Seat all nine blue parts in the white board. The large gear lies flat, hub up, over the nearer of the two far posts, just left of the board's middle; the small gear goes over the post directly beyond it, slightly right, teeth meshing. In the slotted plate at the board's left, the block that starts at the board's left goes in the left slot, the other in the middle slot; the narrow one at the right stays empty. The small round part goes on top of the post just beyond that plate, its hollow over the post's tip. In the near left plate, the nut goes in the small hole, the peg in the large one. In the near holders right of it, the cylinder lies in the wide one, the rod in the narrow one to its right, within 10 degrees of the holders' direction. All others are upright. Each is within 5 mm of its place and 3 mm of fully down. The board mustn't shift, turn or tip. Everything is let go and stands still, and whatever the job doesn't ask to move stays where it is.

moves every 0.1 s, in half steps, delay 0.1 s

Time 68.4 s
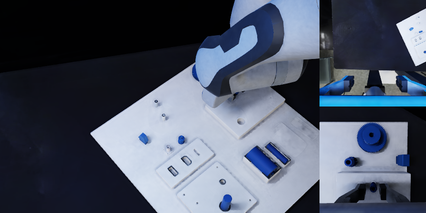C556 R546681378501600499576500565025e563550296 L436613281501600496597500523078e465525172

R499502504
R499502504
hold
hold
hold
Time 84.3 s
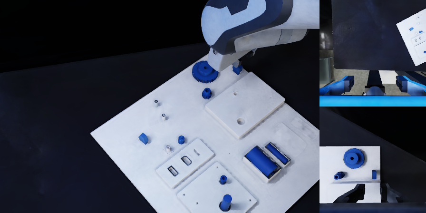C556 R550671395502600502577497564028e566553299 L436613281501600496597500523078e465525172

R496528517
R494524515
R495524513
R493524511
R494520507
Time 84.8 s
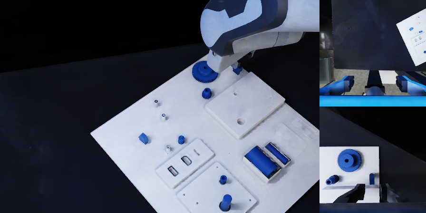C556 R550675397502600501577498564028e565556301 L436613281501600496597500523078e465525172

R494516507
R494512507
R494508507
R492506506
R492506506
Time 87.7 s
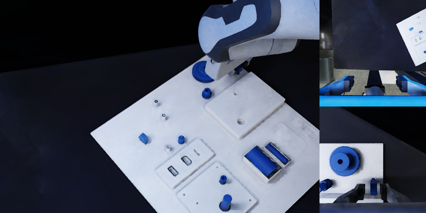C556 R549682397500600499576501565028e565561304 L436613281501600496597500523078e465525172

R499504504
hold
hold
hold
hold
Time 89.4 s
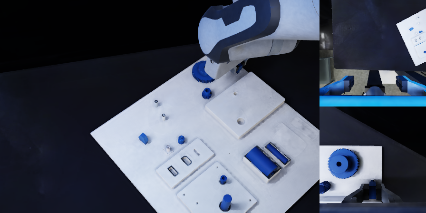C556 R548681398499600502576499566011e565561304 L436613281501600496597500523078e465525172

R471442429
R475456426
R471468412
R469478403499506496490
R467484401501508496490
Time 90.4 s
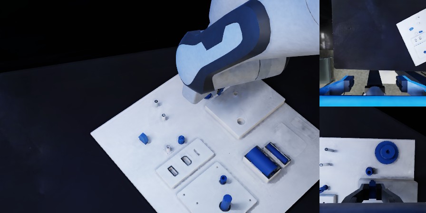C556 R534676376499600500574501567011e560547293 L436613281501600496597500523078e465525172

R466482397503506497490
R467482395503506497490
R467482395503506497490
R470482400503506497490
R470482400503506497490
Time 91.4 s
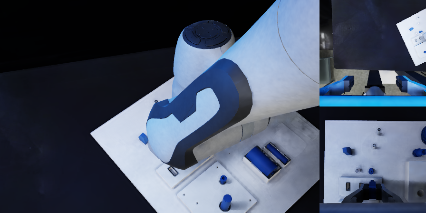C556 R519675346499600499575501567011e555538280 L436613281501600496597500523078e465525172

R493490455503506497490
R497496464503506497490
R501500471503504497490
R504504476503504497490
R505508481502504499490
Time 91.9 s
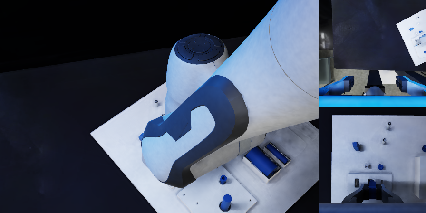C556 R516676341499600499575501566011e554537279 L436613281501600496597500523078e465525172

R504506484502506499490
R503510486502506499490
R503516488502506499490
R502514490502506499490
R502512490502504499490
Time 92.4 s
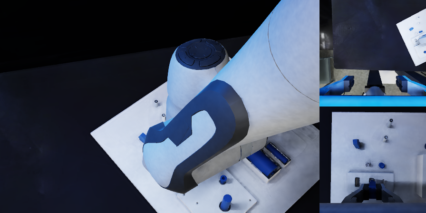C556 R517677339499600499575501566011e553537279 L436613281501600496597500523078e465525172

R502508490
R502504492
R502504492
R502504492
R502504492
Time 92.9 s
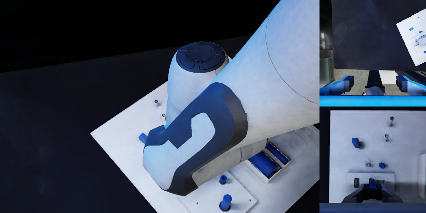C556 R517678339499600500575501566011e553537279 L436613281501600496597500523078e465525172

R501502494
hold
hold
hold
hold
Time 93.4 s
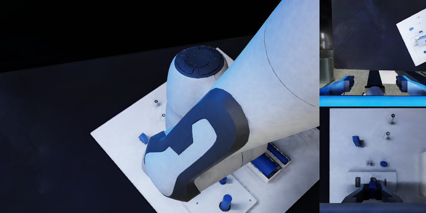C556 R516679338500600500576500565011e553537279 L436613281501600496597500523078e465525172

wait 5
R500500500
R500502500
R500504500
R500506500
R500506500
R500506500
R500508500
R500508500
R500508500
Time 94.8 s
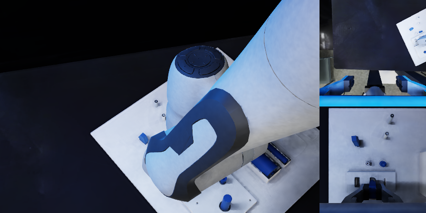C556 R517679338500600501576500565011e553537279 L436613281501600496597500523078e465525172

R500506500
R500504500
hold
hold
hold
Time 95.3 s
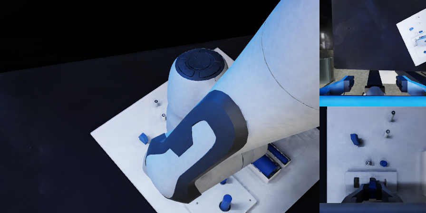C556 R517680338500600500576500565011e552538280 L436613281501600496597500523078e465525172

R500500502
hold
R500502502
hold
hold
hold
hold
R500502502
R500504502
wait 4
R500500500
R500502500
hold
R500504500
R500506500
R500506500
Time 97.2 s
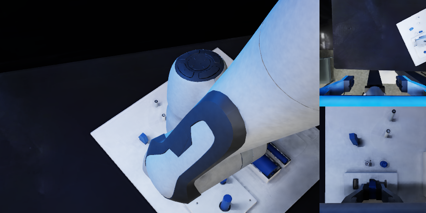C556 R517681338500600501576500565011e552539280 L436613281501600496597500523078e465525172

R500506500
R500506500
R500506500
R500506500
R500506500
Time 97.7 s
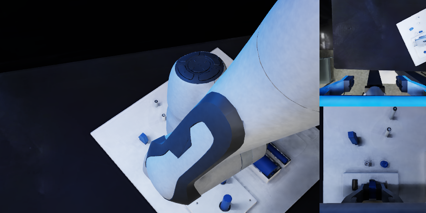C556 R517682338500600500576500565011e552539281 L436613281501600496597500523078e465525172

R500506500
R500506500
R500504500
hold
hold
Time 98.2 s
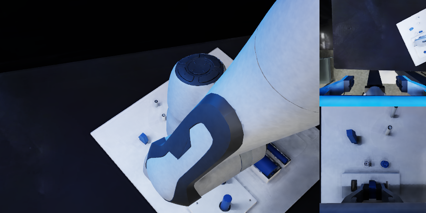C556 R517683338500600500576500565011e551540282 L436613281501600496597500523078e465525172

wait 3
R500500500500502500514
R500500500500502500510
R500500500500500500509
hold
hold
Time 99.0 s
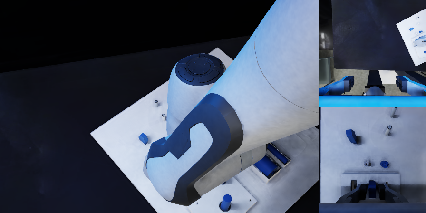C556 R517683338500600501576500565022e551540282 L436613281501600496597500523078e465525172

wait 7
R500492500
R500484500
R496466501
R493448502500498500500
R470440513499494498500
R449438522497490497500
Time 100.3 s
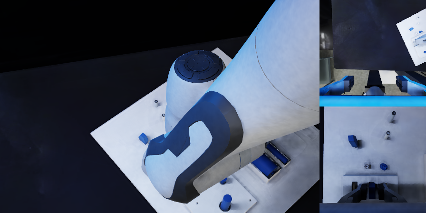C556 R516681340499600502576499565019e551539281 L436613281501600496597500523078e465525172

R429450529497488497500
R424466532497488497500
R438482526497490497500
R447496522495492497507
R456506520494494499507
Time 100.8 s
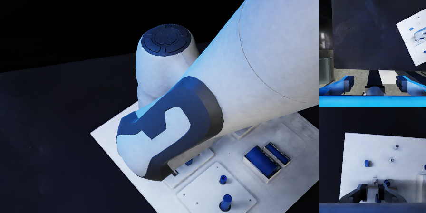C556 R504673346499600503571498570020e549539279 L436613281501600496597500523078e465525172

R460508519494494499505
R469508515494496499500
R474508512495496497500
R477508509495496497500
R480508507495496497500
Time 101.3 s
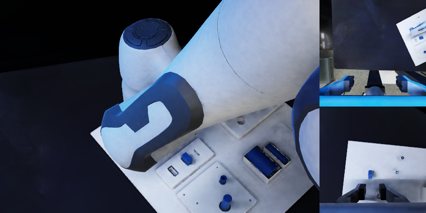C556 R498674349499600503569499572025e547542281 L436613281501600496597500523078e465525172

R480506505495496497500
R484504504494496499500
R489508501494498499500
R494512499494498499500
R497510495494498499500
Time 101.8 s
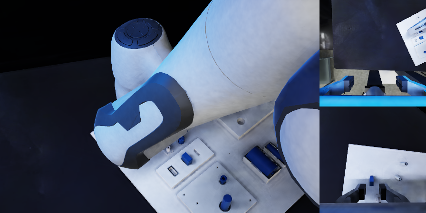C556 R495676351499600503568498573025e545544283 L436613281501600496597500523078e465525172

R497506495
R497500497
R497498497
R497496497
R497496495
R499496496
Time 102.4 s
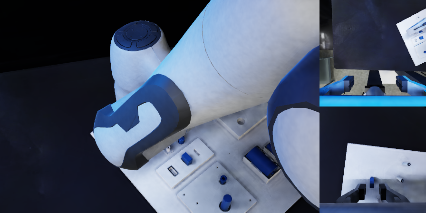C556 R495678351500600502568499573025e544545284 L436613281501600496597500523078e465525172

hold
R504498501
R504498501
hold
hold
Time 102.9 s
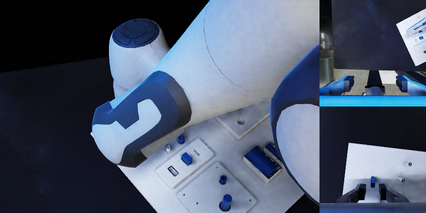C556 R494677350500600500568500573025e545545284 L436613281501600496597500523078e465525172

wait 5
R502504499
R502510499
R502514499
R502518499
R502520500
R500522502
R499520504
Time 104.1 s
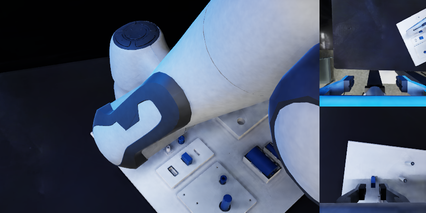C556 R495679350500600499567500574025e545546285 L436613281501600496597500523078e465525172

R499520506
R496518507
R496518507
R496516509
R496514509
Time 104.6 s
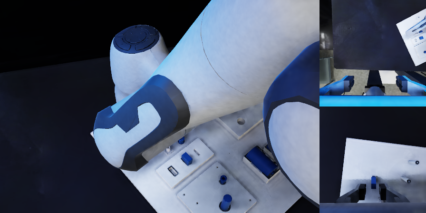C556 R495681349501600499567500574025e544547285 L436613281501600496597500523078e465525172

R496512509
R496510509
R496510509
R498510508
R499508506
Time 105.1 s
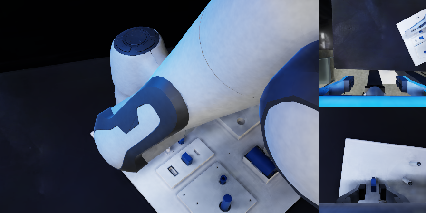C556 R495682350500600499567500574025e544548286 L436613281501600496597500523078e465525172

R501504504
hold
hold
hold
hold
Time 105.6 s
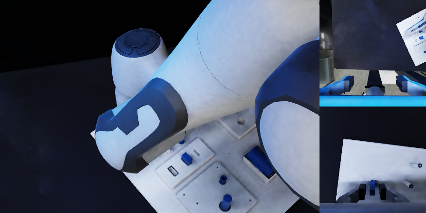C556 R495683351500600500567500574025e544549286 L436613281501600496597500523078e465525172

hold
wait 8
R500498498500500498475
R500498498500500498475
R500498498500500500490
R500500498500500500491
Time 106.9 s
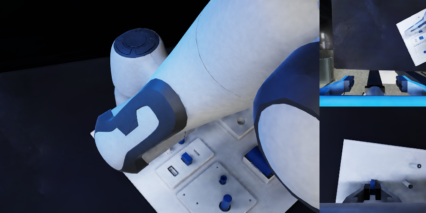C556 R494682351500600501567499574009e543548286 L436613281501600496597500523078e465525172

R502500499500500500491
R502500499500500500491
R502492499
R502482499
R506466493500504500492
R512448486500506500492
R530442464498510500492
R548440442498514500492
R563454423496516499492
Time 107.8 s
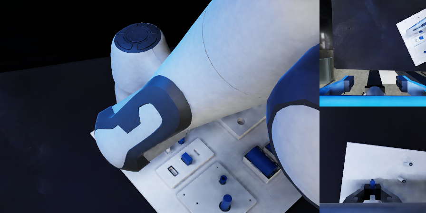C556 R495678350500600502568499573008e545545284 L436613281501600496597500523078e465525172

R566468418496516499492
R555478429498512501492
R546488439500512502492
R540494448501512504492
R534496457501510504492
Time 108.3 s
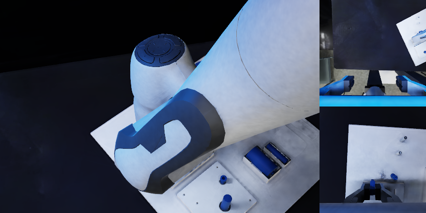C556 R505674338502600500573499569008e549537277 L436613281501600496597500523078e465525172

R525496465501508504492
R518500476501508504492
R512502485501508504492
R509506488501508502492
R506510491501506502492
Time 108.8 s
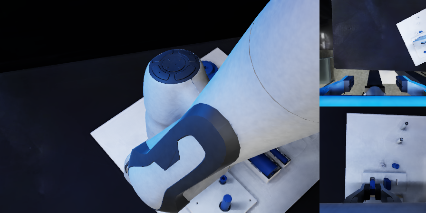C556 R509676333501600500574499567008e551536275 L436613281501600496597500523078e465525172

R502508492501506502492
R499512496
R497516497
R496516499
R496514501
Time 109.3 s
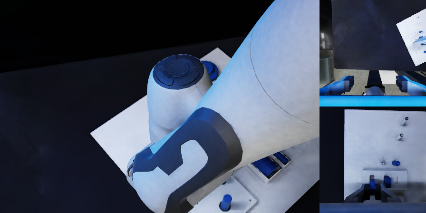C556 R510677332501600501575499566008e551536275 L436613281501600496597500523078e465525172

R496512501
R496508501
R496508501
R496508501
R496506501
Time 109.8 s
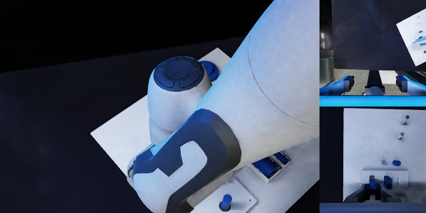C556 R510678332501600501575499566008e550536276 L436613281501600496597500523078e465525172

R496506501
R498502501
R498500501
hold
hold
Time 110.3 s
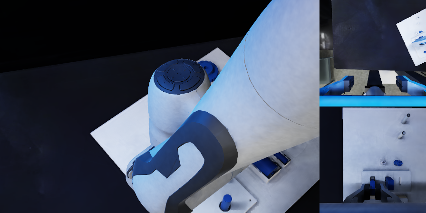C556 R510679332500600501576499565008e550537276 L436613281501600496597500523078e465525172

R500502502
R500504502
R500506502
R500506500
R500506502
R500504502
R500504502
hold
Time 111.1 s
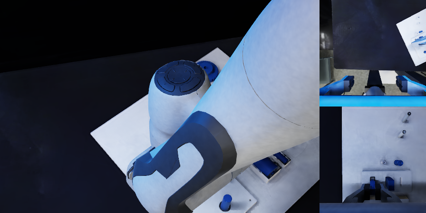C556 R510679332500600501577499564008e549537277 L436613281501600496597500523078e465525172

hold
hold
hold
R500502502
hold
R500502500
hold
hold
R500502500
hold
hold
hold
R500502500
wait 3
R502502500
hold
hold
R500502500
hold
R500502500
R500504500
R500506500
R500506500
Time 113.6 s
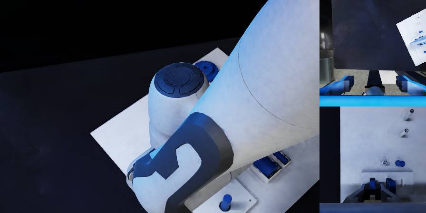C556 R510681332500600501576499565008e549538278 L436613281501600496597500523078e465525172

R500506500
R500506500
R500506500
R500506500
R500506500
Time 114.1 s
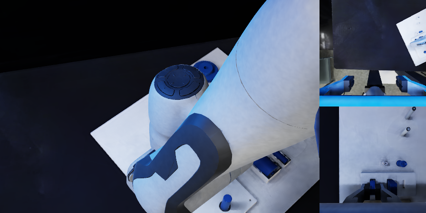C556 R510682332500600501576499565008e548539278 L436613281501600496597500523078e465525172

R500506500
R500506500
R500506500
R500504500
hold
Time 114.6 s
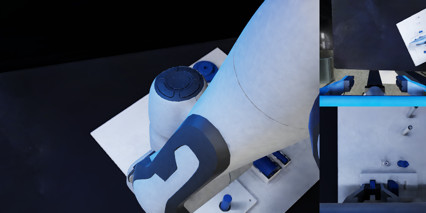C556 R510683332500600501576499565008e548539279 L436613281501600496597500523078e465525172

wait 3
R500502500500500500514
R500502500500500500510
R500502500500500500510
hold
hold
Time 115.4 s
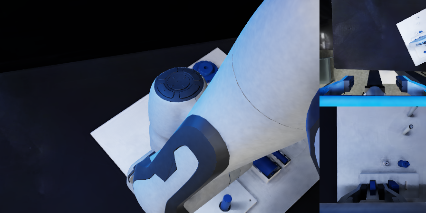C556 R510683332500600501576499565019e548540279 L436613281501600496597500523078e465525172

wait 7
R500488500
R500480500
R503462505
R506444510
R513444536
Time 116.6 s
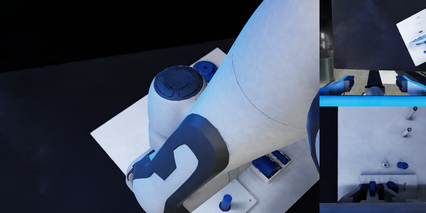C556 R509682333500600502576499565019e548539279 L436613281501600496597500523078e465525172

R523450555
R524464551
R525478550
R520490542494500499500
R517496539494500499500
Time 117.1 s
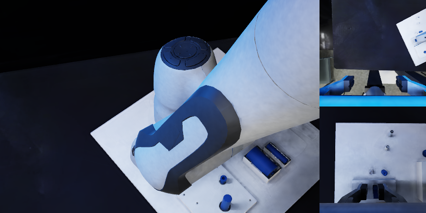C556 R512676342499600503576498565019e551537278 L436613281501600496597500523078e465525172

R511500530494500499500
R508508525494500499500
R505514520492500498500
R506516518492500498500
R505514520494500499500
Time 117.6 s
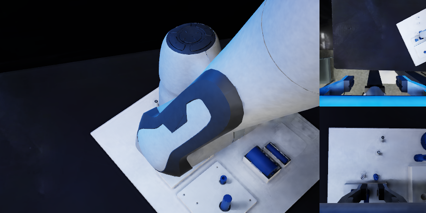C556 R514675348500600503576498565019e552538280 L436613281501600496597500523078e465525172

R506512516
R505514512
R505518505494500499500
R503518503494500499500
R502514500
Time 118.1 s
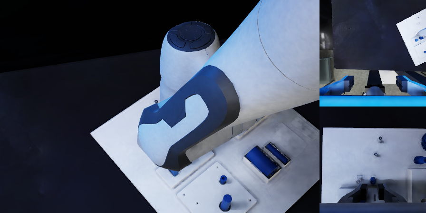C556 R514677350500600503576498565019e552540282 L436613281501600496597500523078e465525172

R501508502
R501504502
R502502500
R502504500
R504504499
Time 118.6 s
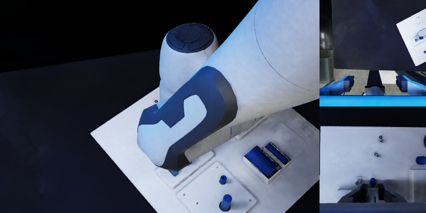C556 R514678350500600502576498565019e552541283 L436613281501600496597500523078e465525172

R502502500
hold
hold
R497500497
R497500497
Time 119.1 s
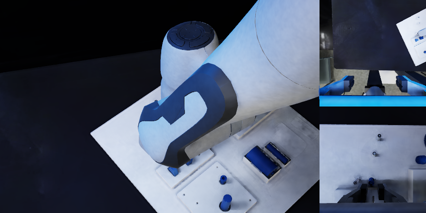C556 R515678351501600501576499565019e552541284 L436613281501600496597500523078e465525172

R497500497
hold
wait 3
R500504498
R500510498
R500516498
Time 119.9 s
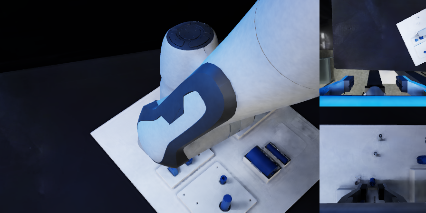C556 R515678350501600501576499565019e552542284 L436613281501600496597500523078e465525172

R500520500
R500520502
R497520505
R497518505
R496518507
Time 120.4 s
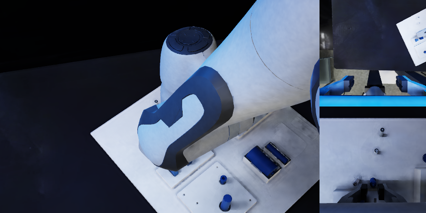C556 R515681349501600499576500565019e551543285 L436613281501600496597500523078e465525172

R496516507
R496514507
R496512507
R496510507
R496506507505500503500
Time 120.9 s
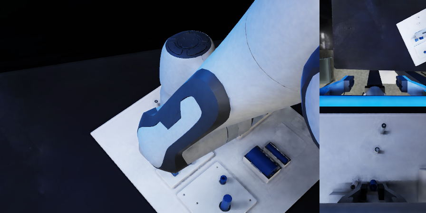C556 R515684349502600498576500565019e551544286 L436613281501600496597500523078e465525172

R496504507505500503500
R496502507
R497502505
R499502504
hold
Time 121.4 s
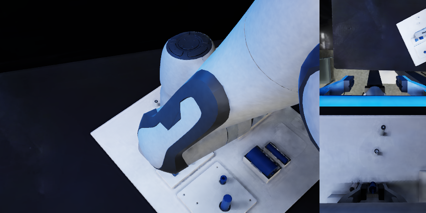C556 R515684350501600500576500565019e550545287 L436613281501600496597500523078e465525172

hold
hold
hold
hold
R501500496500500500481
R501500496500500500481
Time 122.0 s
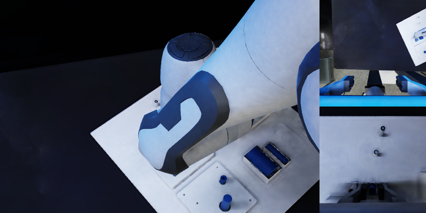C556 R515684351500600501576499565015e550545287 L436613281501600496597500523078e465525172

R501500496500500500489
R501500496500500500489
R501500496500500500489
R501490496
R501480496
R497458495
R496436493
R484432482
R478436472
